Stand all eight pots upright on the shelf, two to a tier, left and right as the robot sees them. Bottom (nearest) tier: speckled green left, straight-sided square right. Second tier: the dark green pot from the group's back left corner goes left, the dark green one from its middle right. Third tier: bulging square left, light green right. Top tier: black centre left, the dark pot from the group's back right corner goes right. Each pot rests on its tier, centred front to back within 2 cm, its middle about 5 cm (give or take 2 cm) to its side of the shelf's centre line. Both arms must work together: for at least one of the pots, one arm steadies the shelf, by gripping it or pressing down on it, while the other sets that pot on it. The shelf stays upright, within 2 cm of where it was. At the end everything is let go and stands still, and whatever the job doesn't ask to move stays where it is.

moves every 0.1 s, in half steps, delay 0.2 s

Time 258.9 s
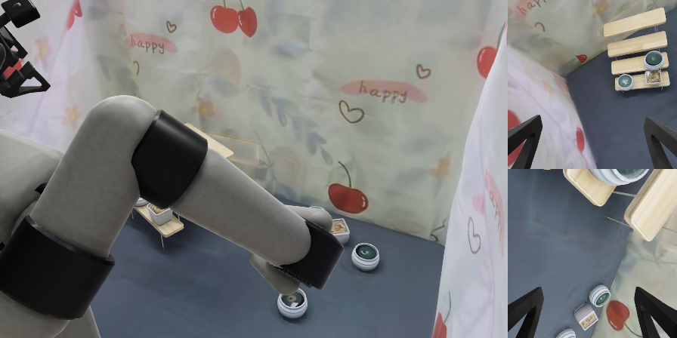C536 R480657447512583554519445581077e514602348 L399579443534565568561539431089e324551356

R566536460502532548500
R560538460500530548500
R559538458498530549500
R552544447498528549500
R549544442502528546500
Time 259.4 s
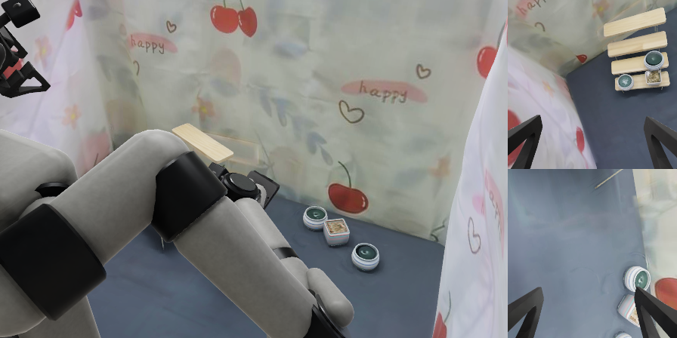C536 R499662440495581558563458565077e514613326 L399579443534565568561539431089e324551356

R540552429503528544500
R537554421505526544500
R529560410509524543500e460516408
R526564404514524545500e448516408
R520568405511522539500
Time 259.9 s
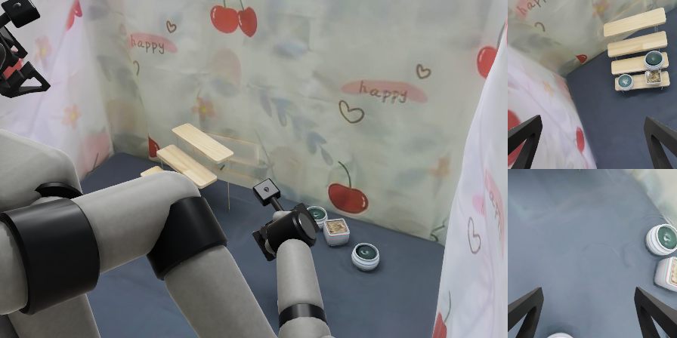C536 R513668426481570569588481544077e507619308 L399579443534565568561539431089e324551356

R510560414510518533500
R497540440509510525500
R497526460508506517500
R498514482503502510500
R497504492
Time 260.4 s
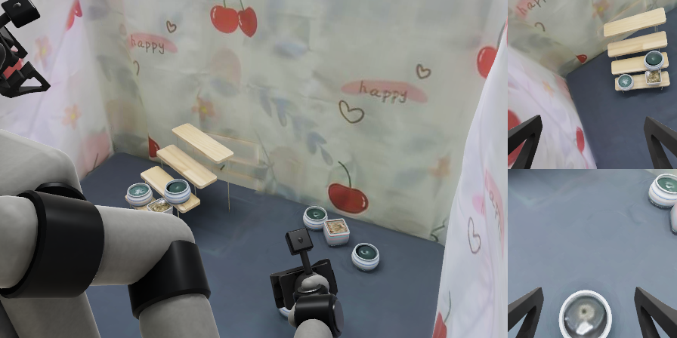C536 R518680409477558578595498530077e496623294 L399579443534565568561539431089e324551356

R492500499
R494500499
R494502499
R494502499
R494502499
R494502499
R494500499
R494500501
R494502501
R494502499
R494502499
R492522499500498504513
R492542499500498504513
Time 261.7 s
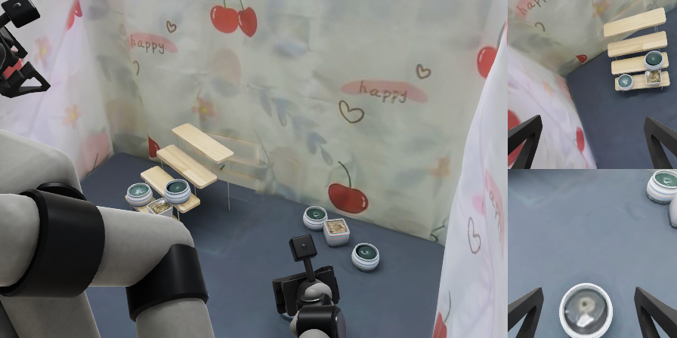C536 R519680408477557579596498529077e494624293 L399579443534565568561539431089e324551356

R494564499498498502508
R498568500
R500550504
R501534506
R499514506
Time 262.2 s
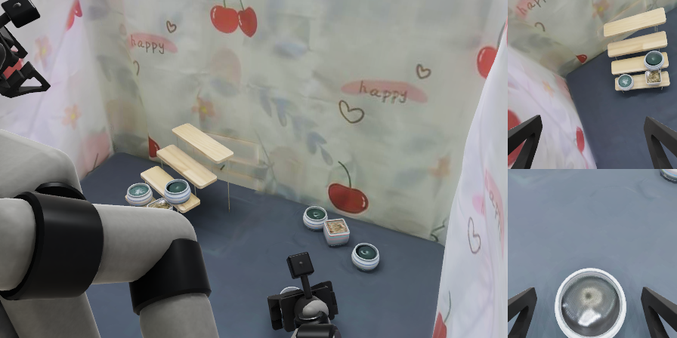C536 R518694407475558578595500530089e494626296 L399579443534565568561539431089e324551356

R497502504
hold
R496500500
R496502500
R496500500
R496500500
R496500500
R494500501
R494500501
R494502501
R496502500
R496500500
R496500500500500502460
R496500500500500502460
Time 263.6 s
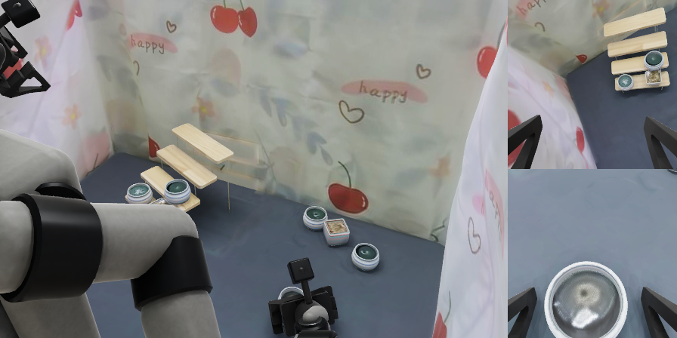C536 R519696408476557578595499530089e494627298 L399579443534565568561539431089e324551356

R494502501500498502460
R494502501500498502460
R496500500500500502460
R496500500498500502460
R496484499
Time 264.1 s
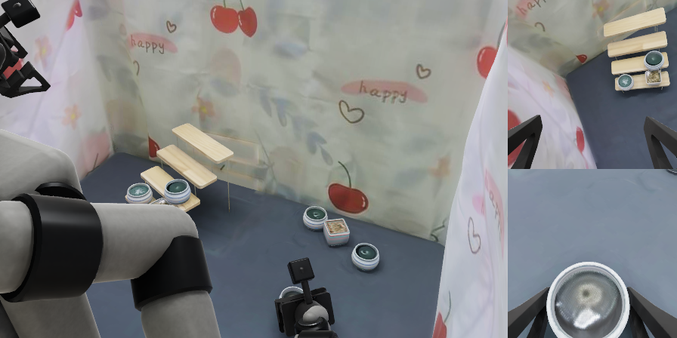C536 R519695408476557579595499530063e494627298 L399579443534565568561539431089e324551356

R497470494
R498434496
R495418493
R475412529498502502490
R461422563498504502490
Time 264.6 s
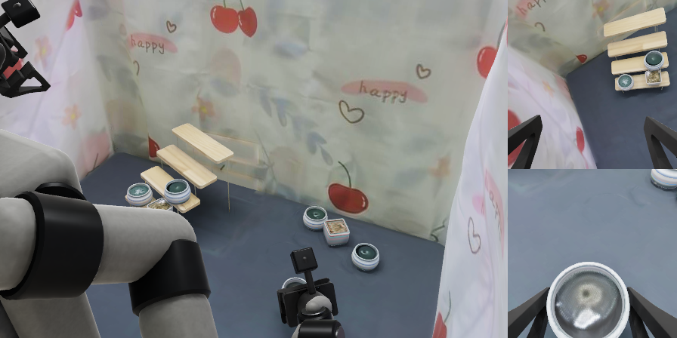C536 R520683408477556579596499529063e495625297 L399579443534565568561539431089e324551356

R448424597500506502490
R460416614502508500490
R459410622504508500490
R464406619504510500490
R464406617504510498490
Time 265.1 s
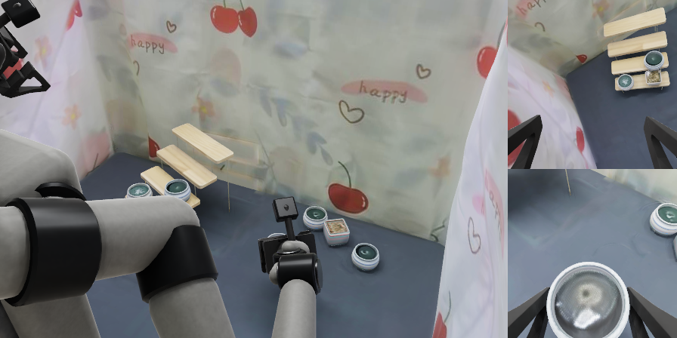C536 R509666429480558579597501523063e500625307 L399579443534565568561539431089e324551356

R462404618504508498490e515506623
R456408620504510500490e504502630
R454414619502510500490
R434420619502510502490
R428428618502512502490
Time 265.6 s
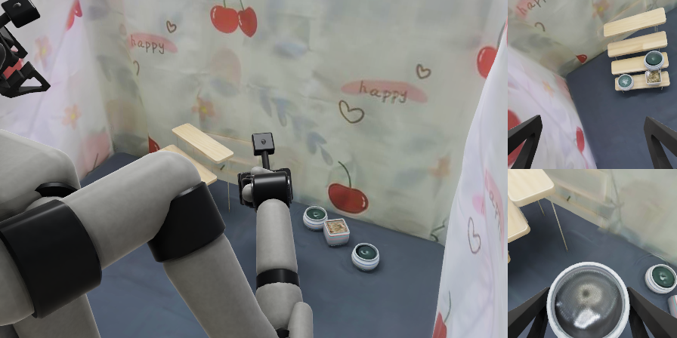C536 R499647457489558581599500514063e500628336 L399579443534565568561539431089e324551356

R415442615502512502490
R405450611502512502490
R394464604502512502490e387496615
R387472601502514502490e372490605
R382486589503514506490
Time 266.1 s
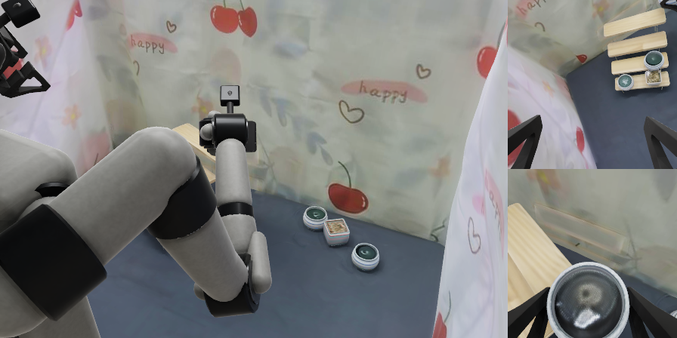C536 R481635484501557582600498500063e485627366 L399579443534565568561539431089e324551356

R379502577501512506490
R403502562502510504490
R418500552502510502490e408472542
R442498535502508502490e423480528
R449496526501502506490
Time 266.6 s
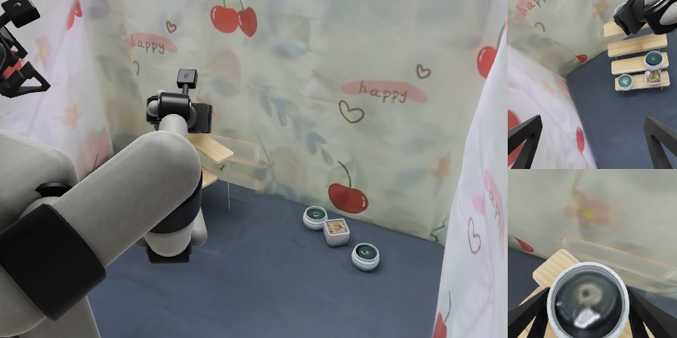C536 R459637502513557581599497487063e462622383 L399579443534565568561539431089e324551356

R473496513
R493498505
R496494502
R496492502
R496492502
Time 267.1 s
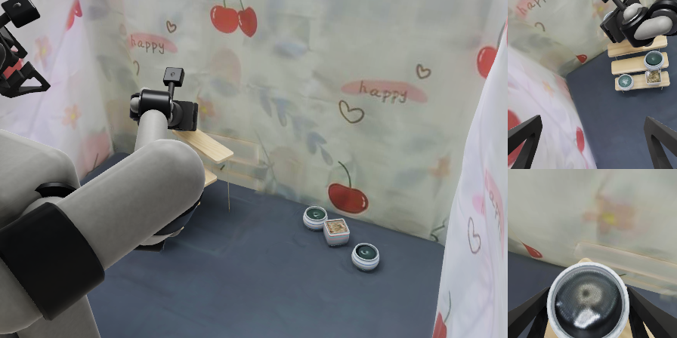C536 R453638505512558581599500486063e454619386 L399579443534565568561539431089e324551356

R496492502
R496494502
R496492502
R498494502
R498494502
R498494502
R498494502
R498494502
R498496502
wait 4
R507510507
R516520514
R518532516
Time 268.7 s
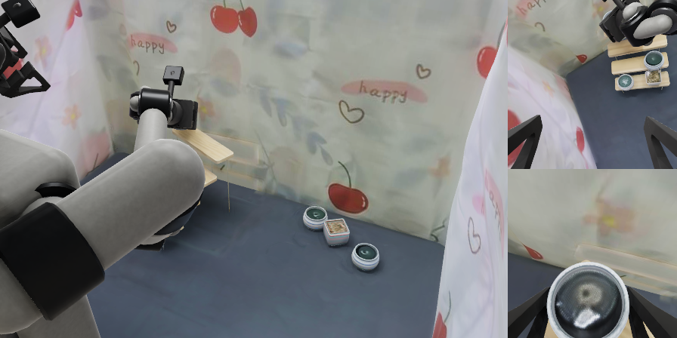C536 R453637505512557581599500486063e454619387 L399579443534565568561539431089e324551356

R516538516e492498503
R511532509e488500501
R500524504
R490514501
R492506501
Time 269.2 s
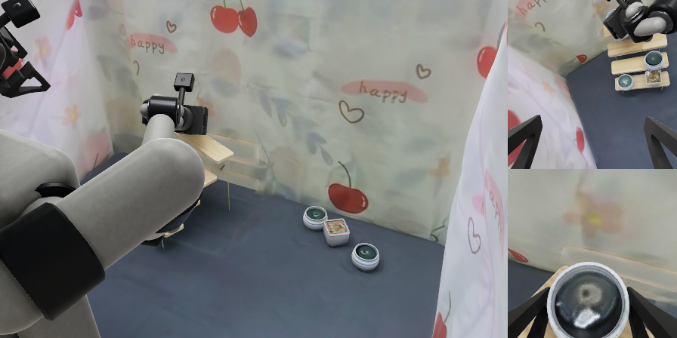C536 R458644509513557581599499485063e454618388 L399579443534565568561539431089e324551356

R496504499
R498504498
R498504498
R496506499
R496506499
R498506498
R498504498
R498506498
R496506499
R496506499
R498506498
R498504498500500502528
R498504498500500502528
R496504499500500500526
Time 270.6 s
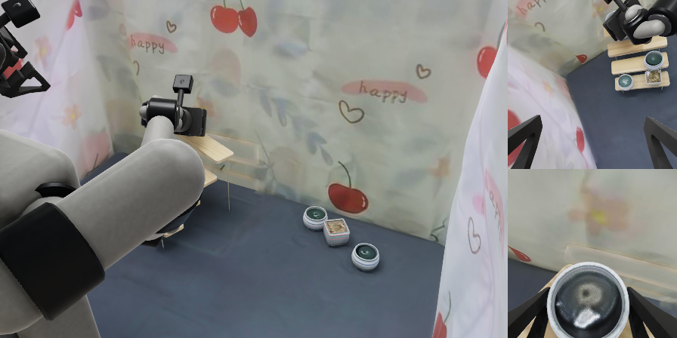C536 R457644509512557581599499485064e454618388 L399579443534565568561539431089e324551356

R498506498500500500507
R498506498
R498508496
R498508496
R493492493
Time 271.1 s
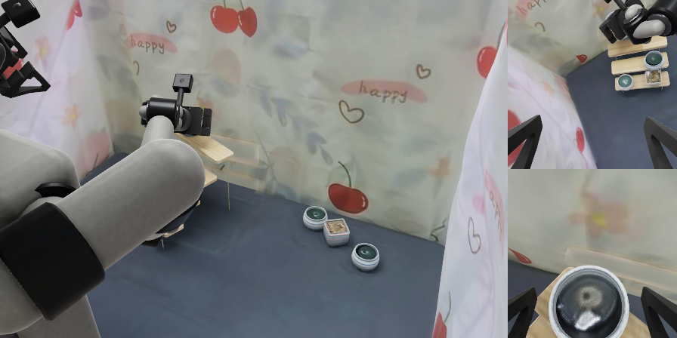C536 R457644509512556582599500485089e453618388 L399579443534565568561539431089e324551356

R488474487
R480460484
R478458485
R493464477
R508468469
R545484454496504500500e493530475
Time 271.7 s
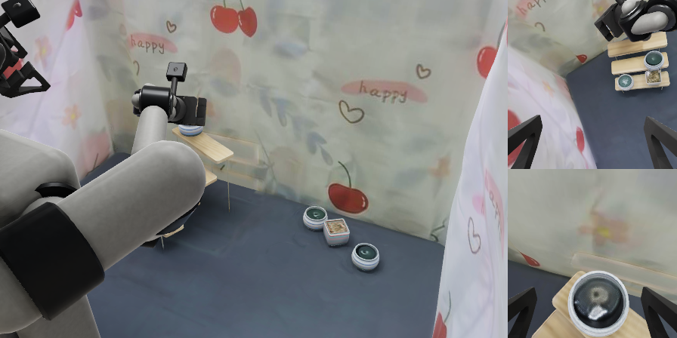C536 R454632507512555583599500486089e452619386 L399579443534565568561539431089e324551356

R571510441494506501500e500542464
R600526427494510503500
R615532419494510501500
R625544416494510499500
R617556419494508501500
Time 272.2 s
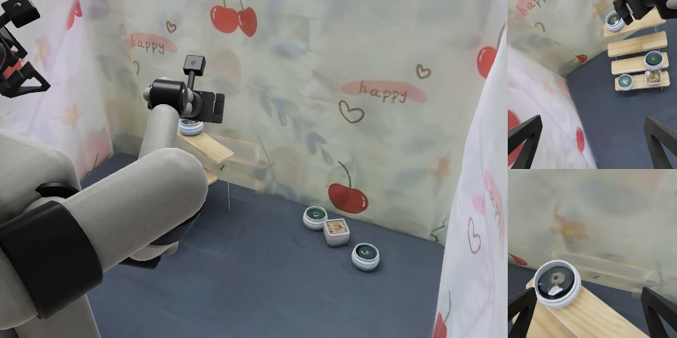C536 R474627493518554582598500479089e455627379 L399579443534565568561539431089e324551356

R611570420494508501500
R609574420494510501500e530542434
R605578423496508500500e524538435
R606576424498508500500
R606580424496508500500
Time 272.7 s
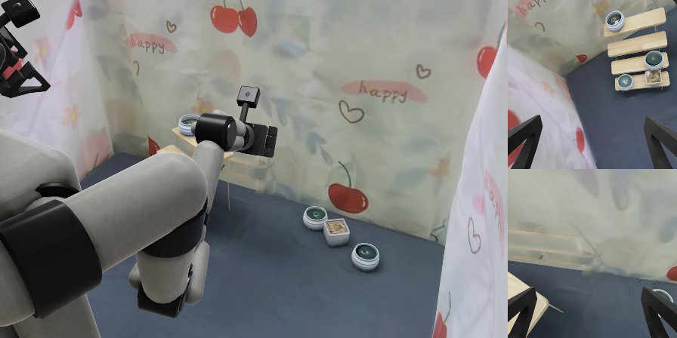C536 R503640475525555580595501470089e465637365 L399579443534565568561539431089e324551356

R602582427496508500500
R598580429498506500500
R598582429498506502500
R598584429496508502500
R596584430496508502500
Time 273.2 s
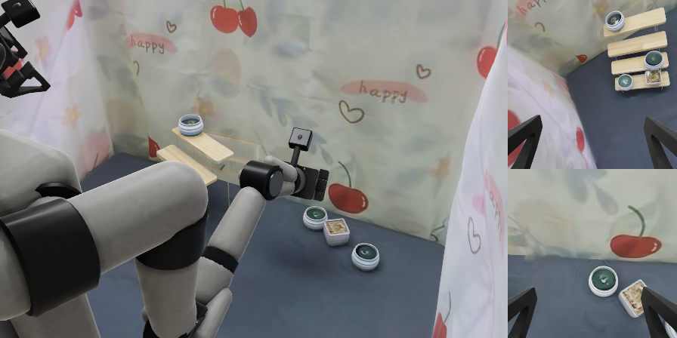C536 R532656457532555577592500462089e470642353 L399579443534565568561539431089e324551356

R595578434498506502500
R594576432498506502500
R578564444496506502500
R563550456498504502500
R541528477
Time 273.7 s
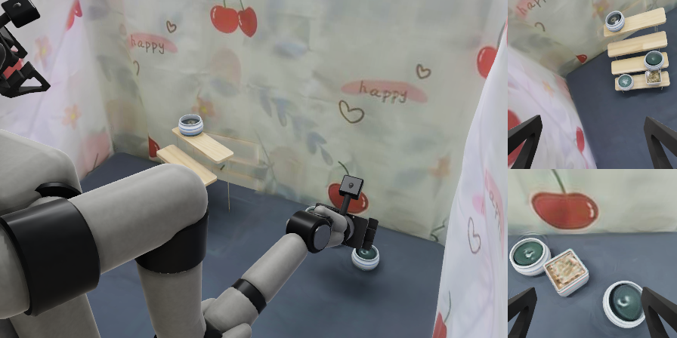C536 R557676440538557573589500454089e475643347 L399579443534565568561539431089e324551356

R528520482500502500500
R511512491
R502506498
hold
hold
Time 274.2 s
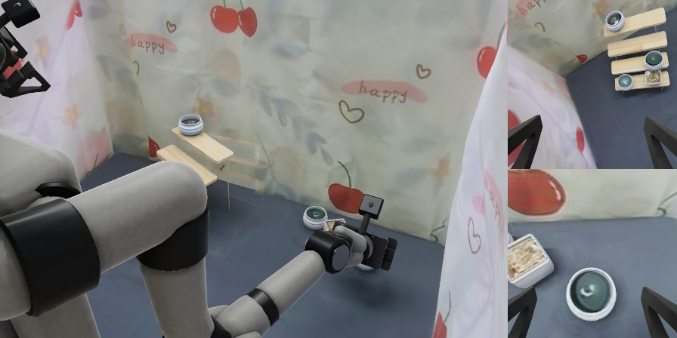C536 R563680437539557573588500453089e478642346 L399579443534565568561539431089e324551356

R500504498
R500504498
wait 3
R502516498
R502528498
R504548503
